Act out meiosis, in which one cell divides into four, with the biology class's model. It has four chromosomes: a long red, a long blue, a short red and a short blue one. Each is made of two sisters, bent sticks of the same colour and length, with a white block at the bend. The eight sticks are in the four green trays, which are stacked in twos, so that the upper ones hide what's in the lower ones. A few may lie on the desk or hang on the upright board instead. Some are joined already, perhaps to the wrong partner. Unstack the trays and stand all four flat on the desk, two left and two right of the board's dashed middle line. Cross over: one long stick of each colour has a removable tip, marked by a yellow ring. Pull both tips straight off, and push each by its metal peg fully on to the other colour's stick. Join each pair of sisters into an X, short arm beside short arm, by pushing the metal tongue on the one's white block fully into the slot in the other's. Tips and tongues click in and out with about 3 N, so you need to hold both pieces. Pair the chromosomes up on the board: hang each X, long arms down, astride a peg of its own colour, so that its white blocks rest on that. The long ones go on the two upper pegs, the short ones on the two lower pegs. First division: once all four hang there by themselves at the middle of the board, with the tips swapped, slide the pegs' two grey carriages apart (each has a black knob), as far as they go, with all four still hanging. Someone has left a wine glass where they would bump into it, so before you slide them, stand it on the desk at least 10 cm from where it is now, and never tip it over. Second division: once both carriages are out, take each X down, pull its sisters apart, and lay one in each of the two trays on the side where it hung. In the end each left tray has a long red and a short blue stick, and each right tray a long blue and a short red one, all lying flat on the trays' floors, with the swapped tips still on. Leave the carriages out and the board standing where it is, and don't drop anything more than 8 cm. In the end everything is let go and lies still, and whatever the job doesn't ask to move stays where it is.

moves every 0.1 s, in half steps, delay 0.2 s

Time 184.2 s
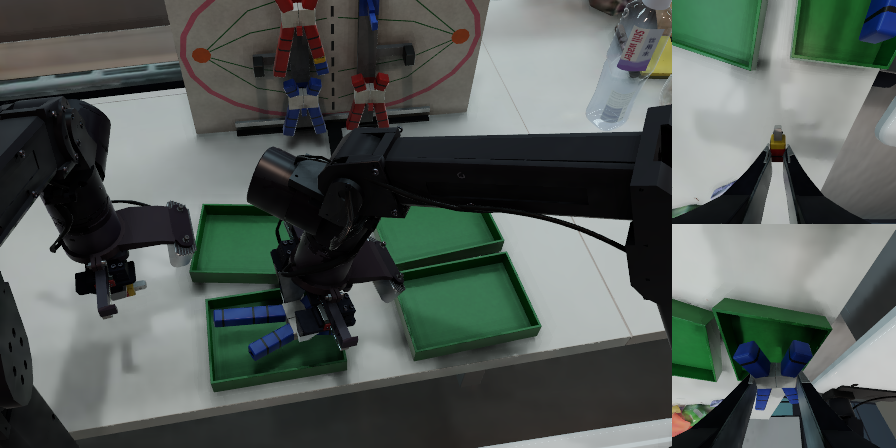C553 R491666344465593489551509414041 L437666350499600498527498404016

R511444528539414557490
R513444531549416559490
R511444530557418560490
R511442530567422560490 L549498523533484471490
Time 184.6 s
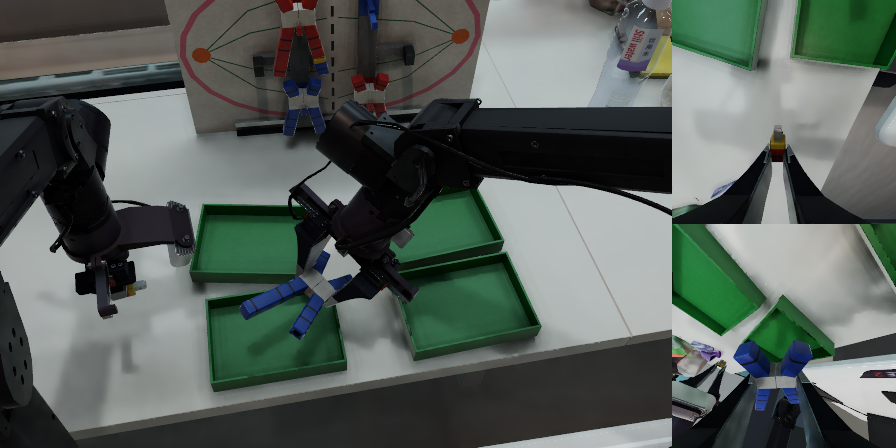C553 R494660349445582485575541448041 L437666350499600498527498404015

R511440528571424561490 L598494545567468442490
R513440531579428560490 L627486564579468418490
R513440531585430561490 L629482575577478408490
R513440531591436560490 L629478575565496404490
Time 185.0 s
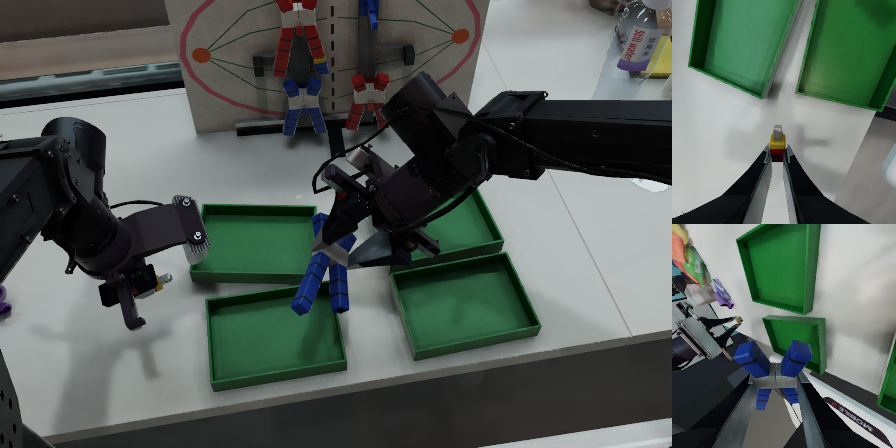C553 R498652355426565485565576505041 L451666354526592530543517411015

R513438529597438559490 L630470573559512403490
R516436527604444558490 L630466569552532407490
R518436527608446559490 L628462560547546415490
R518438527610452555490 L625460554540560430490
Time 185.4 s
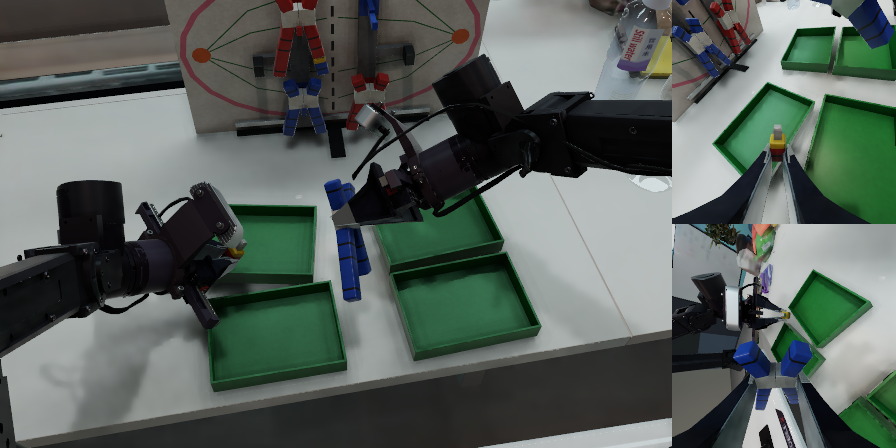C553 R503643362411543486520566572041 L479666367576541551549515414015

R518440527611456553490 L622460545536568441490
R513448518590466542490 L606466530527554462490
R509458510568474532490 L593478516516536480490
R504478503538486517490 L565482509508516491490
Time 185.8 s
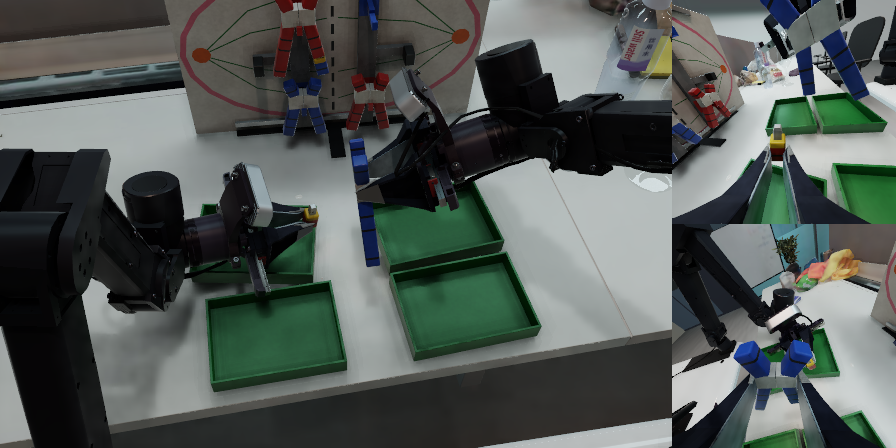C553 R506635367405526485490520598041 L499662376597506525523518405015

R500486498517492509490 L544490503503504496490
R499490496505496505490 L520488501
R499490496503496505490 L508484503
R498490498503496505490 L504484501
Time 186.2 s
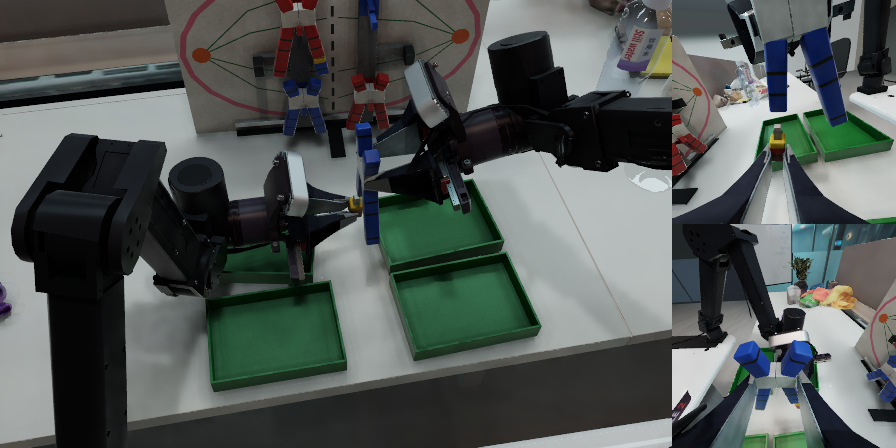C553 R507634368404523484485504599041 L509659376599502517516521403015

R498490498503496505490 L504490501
R498492498 L502496500
R498494500
hold
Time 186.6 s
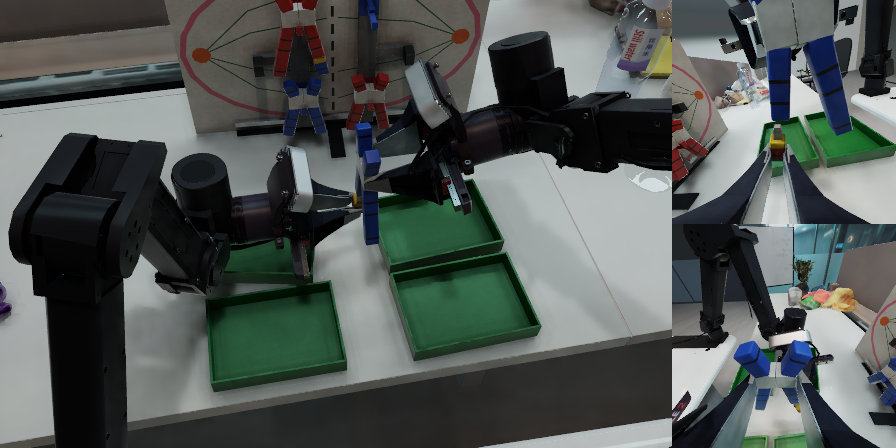C553 R507633368404522483483503599041 L509658376599502517516521404015

hold
hold
hold
hold
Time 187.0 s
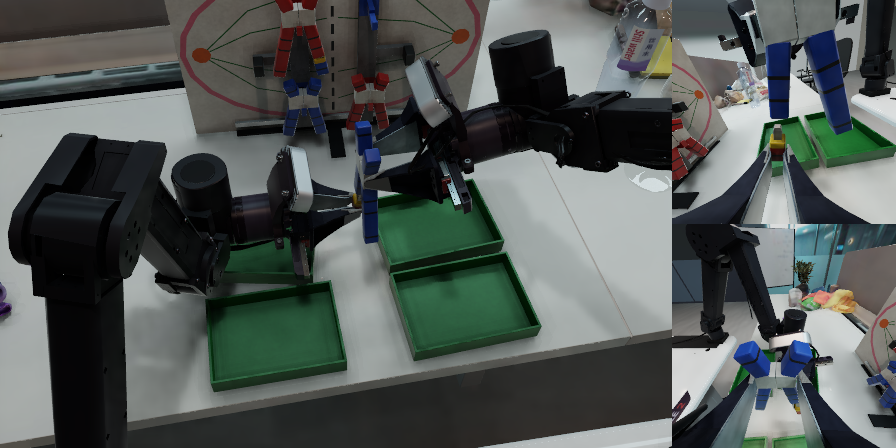C553 R507632368404521483483503598041 L509658376598502518517520404015

hold
hold
hold
hold
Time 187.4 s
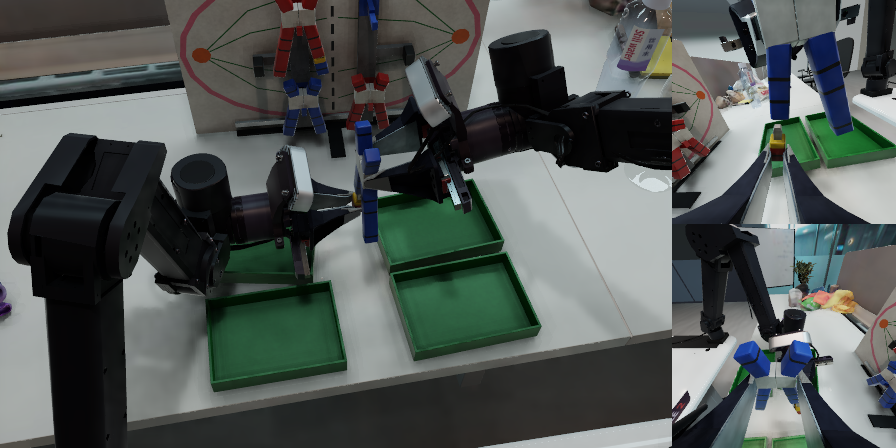C553 R507632368404521483483503598041 L509657377598501518517521404015

L501496496
L501490494
L501488494
L501490496
L501490496
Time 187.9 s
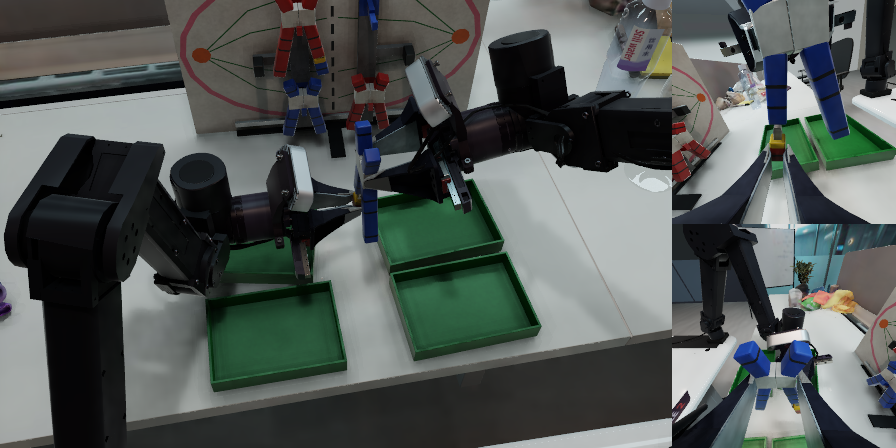C553 R507632368404521483483503598041 L509655376598501518517522404015

L501490496
L501490496
L501488496
L501486496
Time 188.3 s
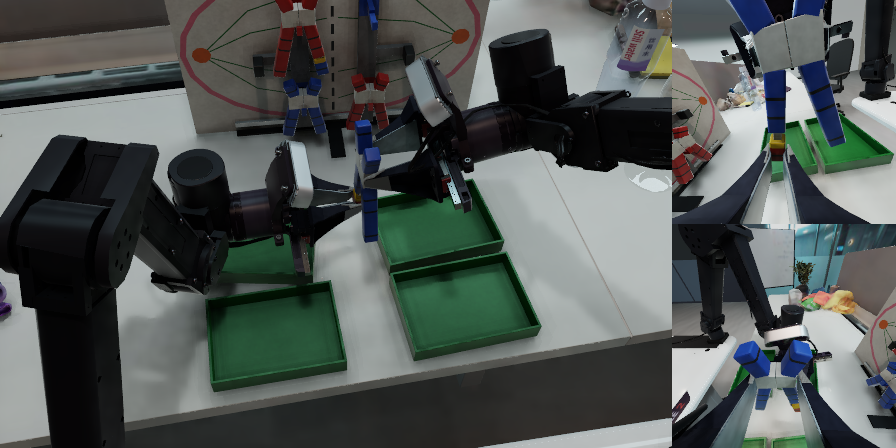C553 R507632368404521482482502598041 L509653375598501519518521404015

L501488496
L501486494
L503490496
R502504500 L503494496
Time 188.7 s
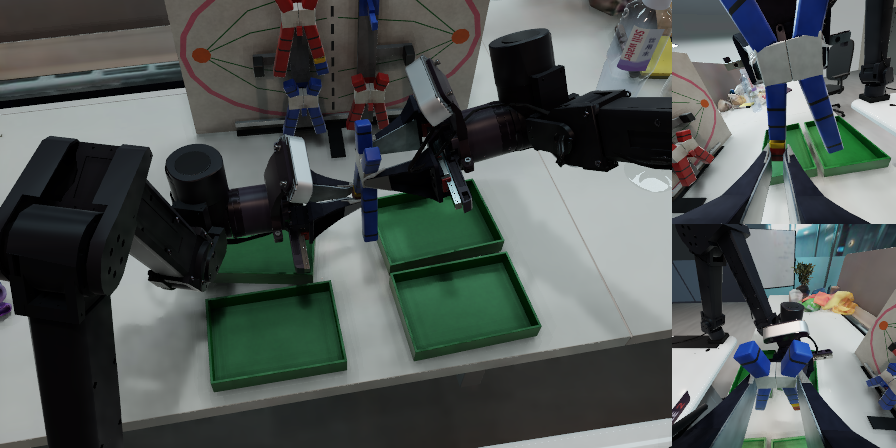C553 R506632368404521482482502598041 L509651375598501519518521404015

R502504500 L503494496
R502504500 L502494498
R502504502 L502494498
R502504500 L502494498
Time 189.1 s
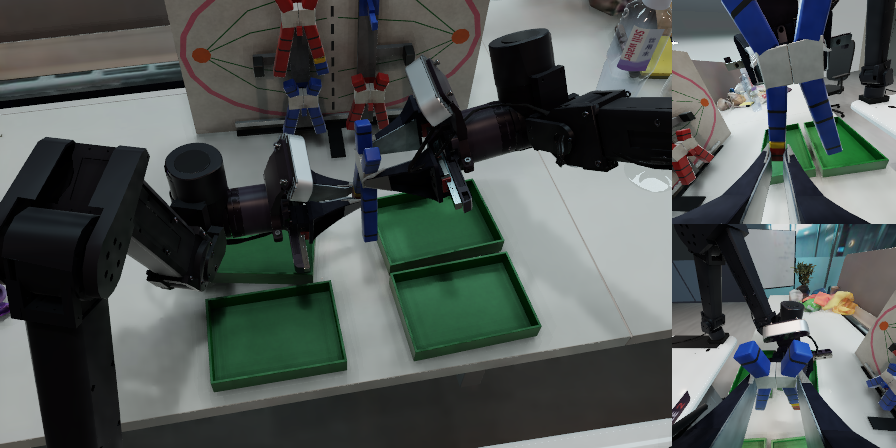C553 R507632367404521482482502598041 L509651374598502519518520404016

L502494498
L502494498
L500494498
L500494498
L500496498
R500504502 L500496498
R500504502 L500496498
R500504502 L500496498
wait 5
L500504500
L500512502
R500504502 L502510502502500498514
R500504502 L500510502500498500514
L500510502498498500511
R499478494503494507490 L497522508489494502500
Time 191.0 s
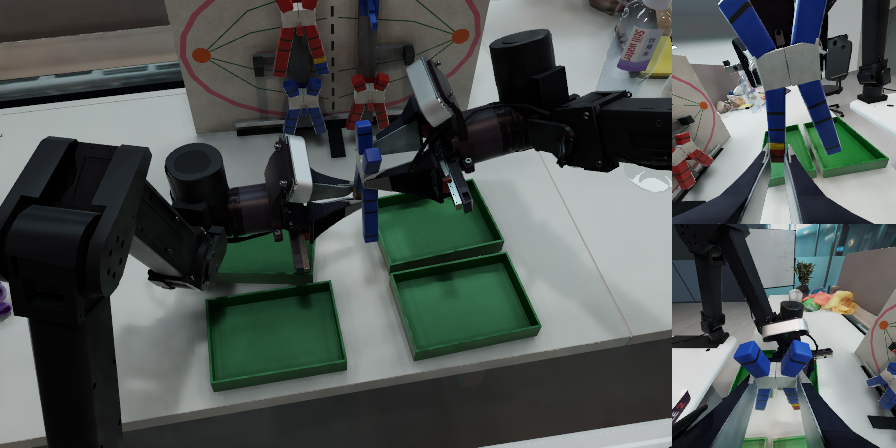C553 R507635368404524485486505599041 L510649374599499516515525405027

R497476493505494507490 L496524510489492502500
R499478494505494507490 L496526510487492502500
R499484496503496505490 L497522508489494502500
R498490498 L497516506492496501500
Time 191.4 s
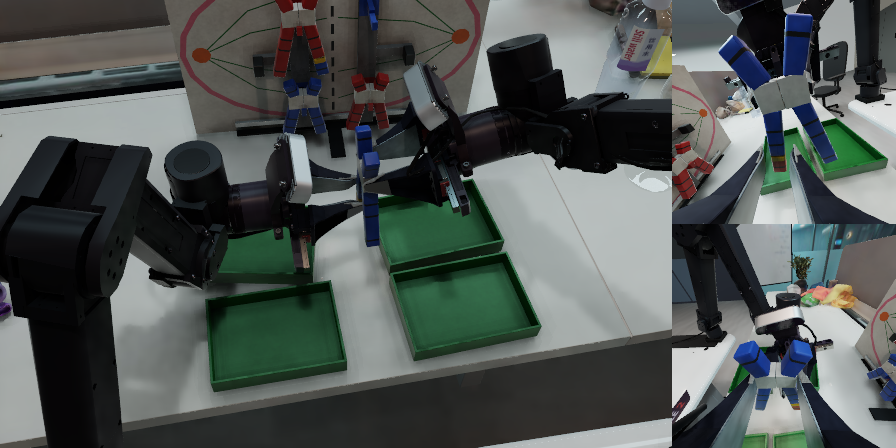C553 R507634368404523483484504599041 L510650374599500517516524404028

R500496500 L497508504
L464504496
L433500489
R503488541502536486490 L437496489
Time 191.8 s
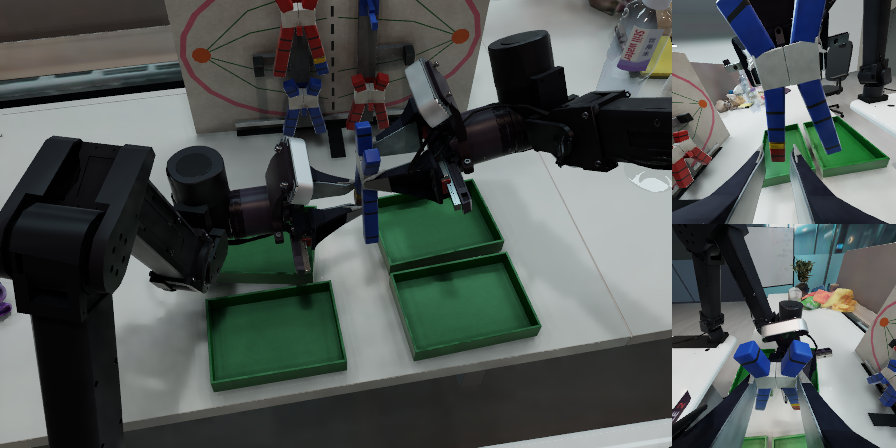C553 R507633368404522483483503599041 L506653374598501519519520404028

R506478582505574470490 L461492489
R509474611503602468490 L486492489
R514480618500610474490 L495494493
R520484621500614488490 L501494494
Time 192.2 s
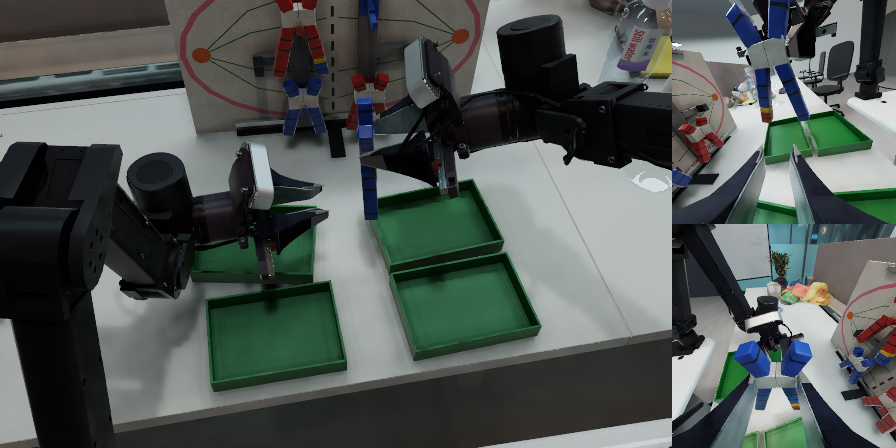C553 R507628379407533517518498598041 L498652373598501520519520404028

R524476622505616497490 L501494496
R525468624510618510490 L501494496
R528468620515620519490 L503494496
R530472600516604523490 L500496498
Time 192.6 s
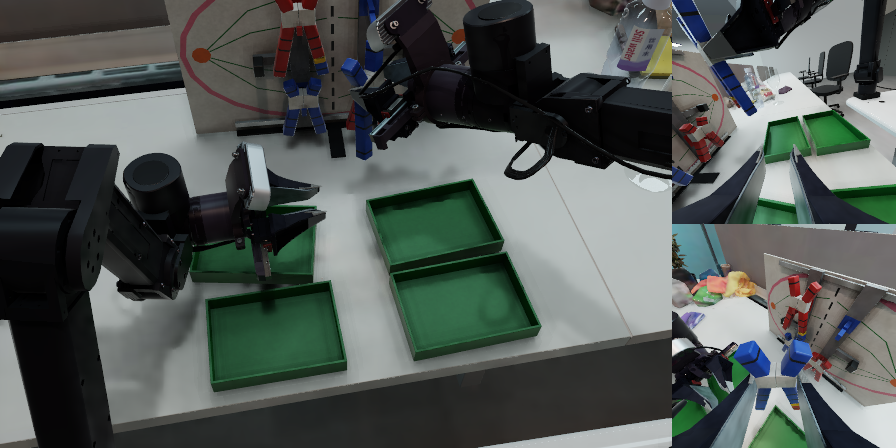C553 R508623399441536572576493565041 L498652373598500519519521404028

R531474580518588523490
R526480549513556516490
R520490524507530509490
R513494508503514505490
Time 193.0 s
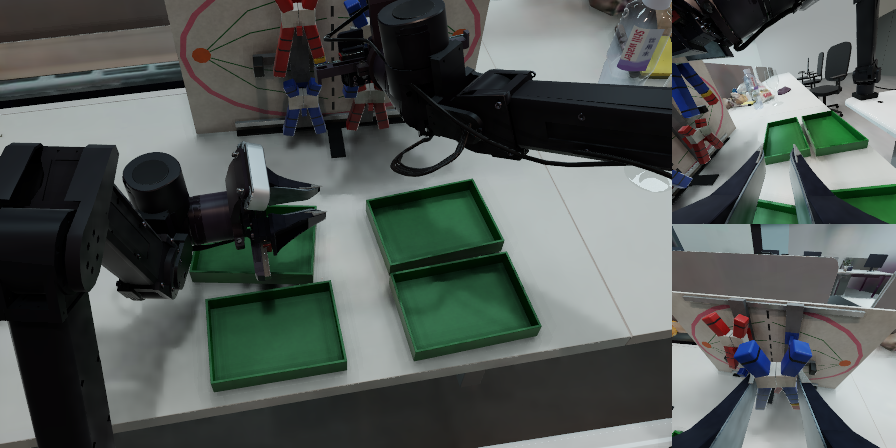C553 R511620415483524596598498518041 L498652373598500518518521404028

R509498506502510500490
R510502504502508500490
R510502504502508500490
R510502504502508500490
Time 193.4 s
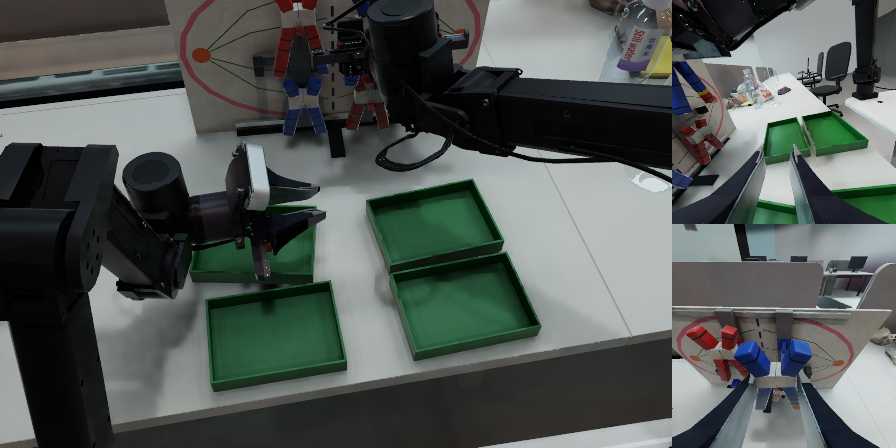C553 R511619415485522596599500515041 L498652373598500518518521404028

R508502503
R504502501
hold
hold
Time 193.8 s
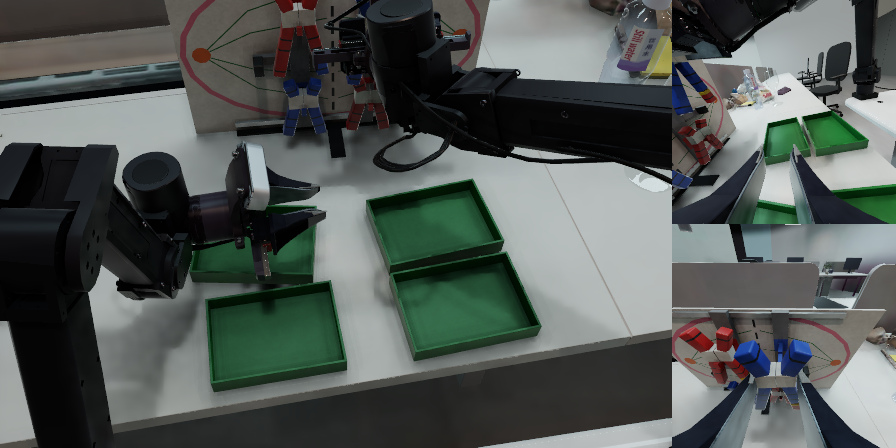C553 R512619416488522597599500512041 L498652373598500518518521404028

hold
hold
R499500516
R497500532502500502490
R495498542
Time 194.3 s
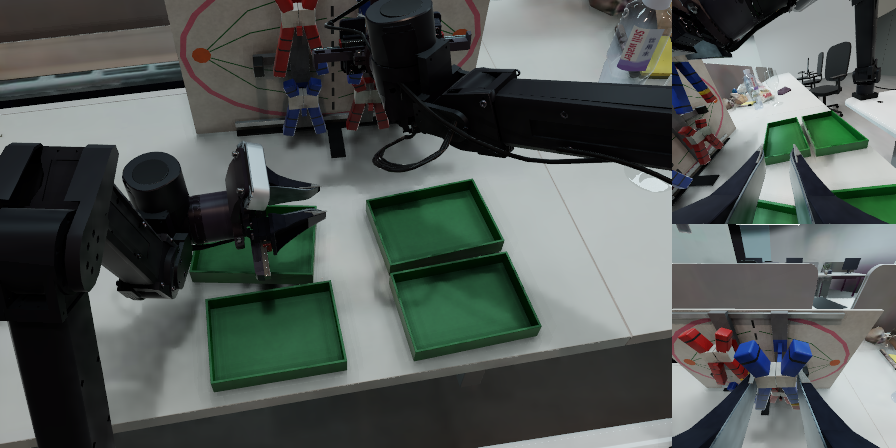C553 R512619416488521597599500512041 L498652373598500518518521404028

R495496544
R494494537
R493496531
R495498517
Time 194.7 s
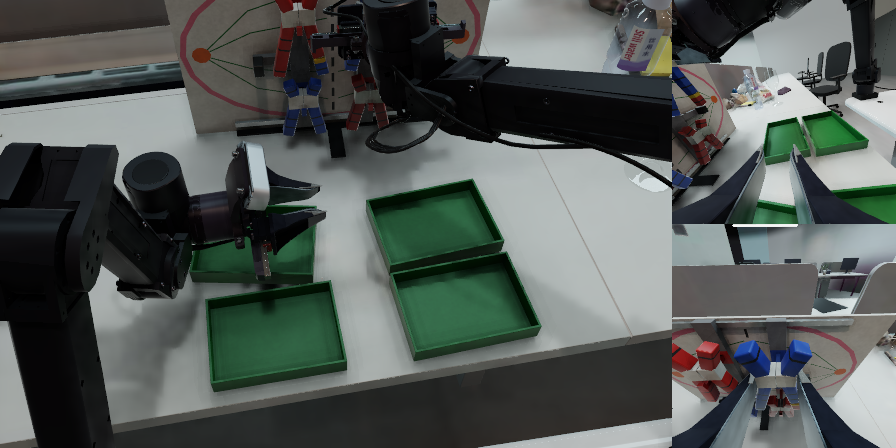C553 R512619424489520597599502511041 L498652373598500518518521404028

R497500506
hold
hold
hold
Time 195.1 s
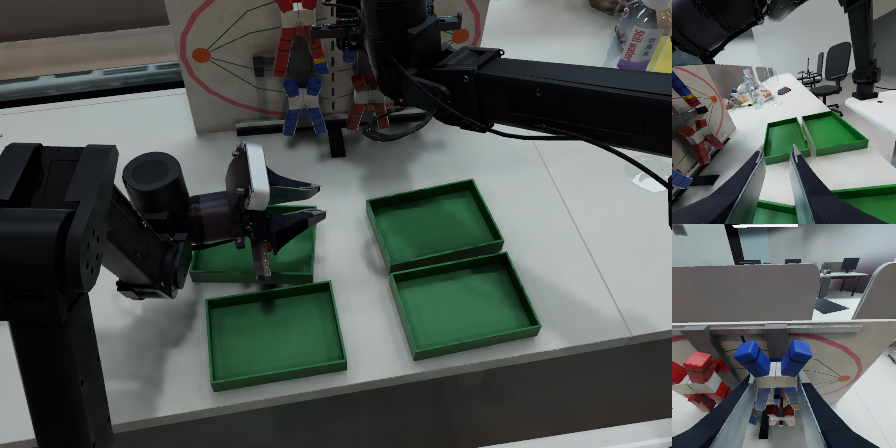C553 R511619426489520597599502511041 L498652373598500518518521404028

hold
hold
hold
hold
hold
